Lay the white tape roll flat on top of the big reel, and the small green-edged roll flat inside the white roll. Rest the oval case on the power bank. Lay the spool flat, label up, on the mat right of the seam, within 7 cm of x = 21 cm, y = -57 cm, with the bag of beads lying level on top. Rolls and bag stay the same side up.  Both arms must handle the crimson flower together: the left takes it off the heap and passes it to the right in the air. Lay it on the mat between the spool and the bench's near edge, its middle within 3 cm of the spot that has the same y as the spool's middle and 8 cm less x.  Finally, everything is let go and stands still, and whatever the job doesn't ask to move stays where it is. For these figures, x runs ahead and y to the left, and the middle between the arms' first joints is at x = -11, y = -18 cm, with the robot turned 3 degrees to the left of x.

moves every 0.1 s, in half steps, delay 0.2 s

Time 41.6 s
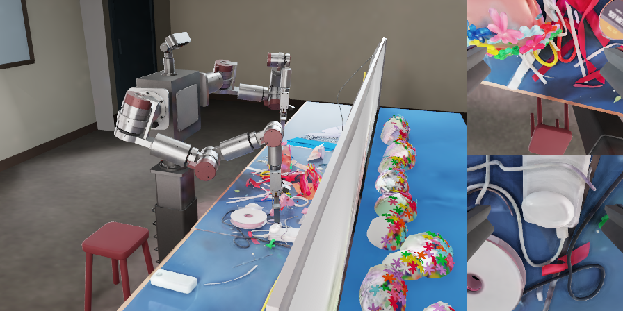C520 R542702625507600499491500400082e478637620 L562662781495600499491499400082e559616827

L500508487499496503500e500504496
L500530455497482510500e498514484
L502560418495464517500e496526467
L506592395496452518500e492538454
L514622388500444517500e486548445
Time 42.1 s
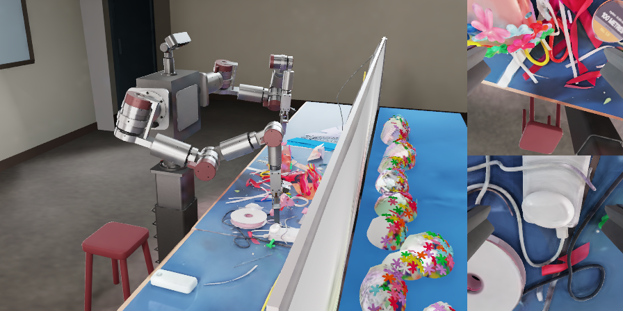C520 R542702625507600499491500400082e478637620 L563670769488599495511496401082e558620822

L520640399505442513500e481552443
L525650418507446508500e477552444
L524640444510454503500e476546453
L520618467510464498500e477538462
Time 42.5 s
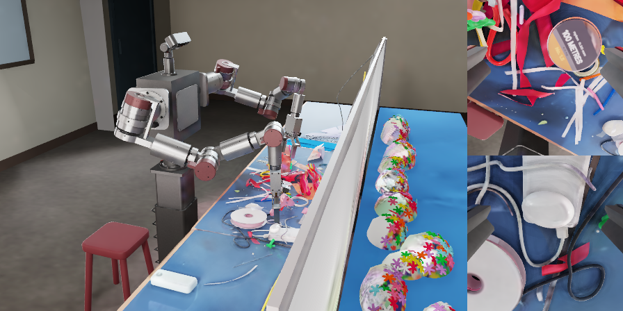C520 R542702625507600499491500400082e478637620 L569699750483598491551501414082e555628812

L509570484506482498500e485524478
L500528496502494499500e495510491
L500506500
hold
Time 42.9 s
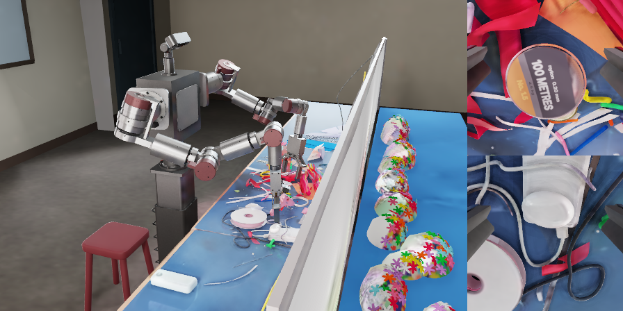C520 R542702625507600499491500400082e478637620 L571712747485599493562504422082e552633807

hold
hold
L499524498499500498500e493512505
L492564495493498494500e480538520
L485572495493498494500e476544528
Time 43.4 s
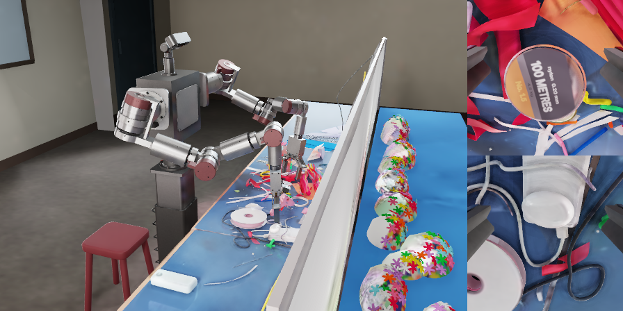C520 R542702625507600499491500400082e478637620 L571713746486599492562503422082e551635808

L488540502e488522513
L495512504
hold
hold
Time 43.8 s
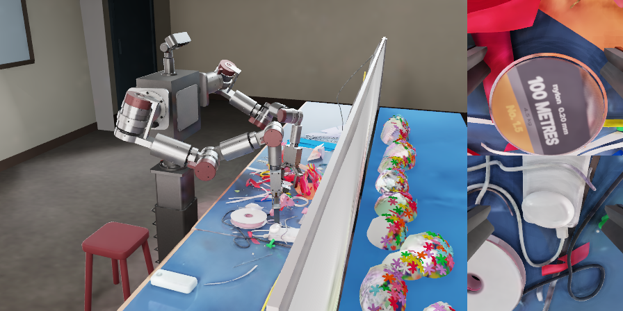C520 R542702625507600499491500400082e478637620 L568723746488599490562500422082e548640810

hold
L493496492
L487494483
L491496488500502500482
L496498495500502500482
L500500500500500500488
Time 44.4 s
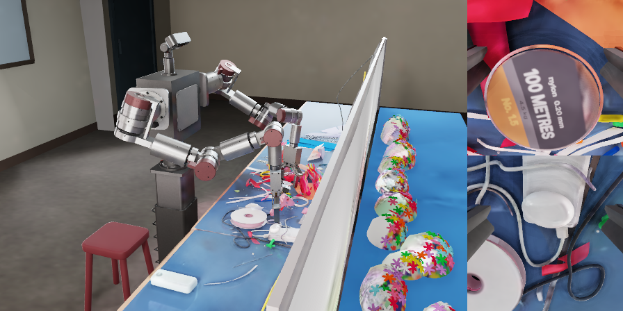C520 R542702625507600499491500400082e478637620 L567722744488599489563499422077e549640810

L500500500500500500489
L500500500500500500489
L500500500500500500489
L504452505
L510406509
L510436505
L506480500
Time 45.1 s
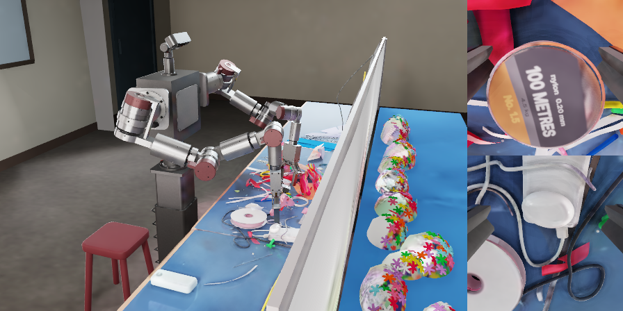C520 R542702625507600499491500400082e478637620 L568712744489599489562499422076e550638809

hold
hold
R509498512500496496500e497504503
R528490541501486485500e492514512
R543478588500474472500e482528521
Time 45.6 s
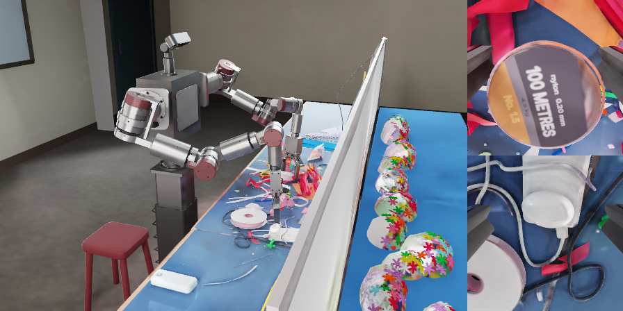C520 R542702625508600499491500400082e477638621 L569710744489599489562498422076e551635809

R544468642501462463500e475538531
R525458695506448457500e467544538
R488454728510440458500e463544537
R446454746512434464500e462542535
